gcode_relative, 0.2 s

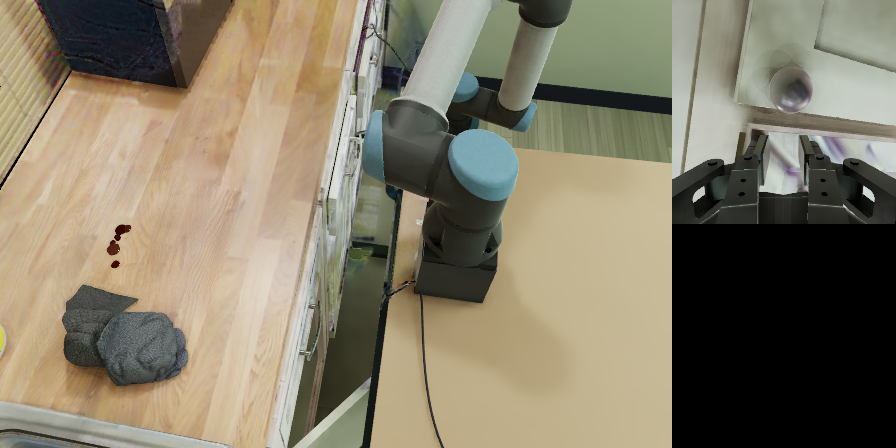R 236 -391 -199, 93 36 -8, -37 91 -21, 24. Camera 136 656 959, 9 -55 -83, -99 -16 0

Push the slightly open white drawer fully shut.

G91 G1 X2.9 Y0.1 Z0.1 A0.0 B0.0 C0.0 S24.2
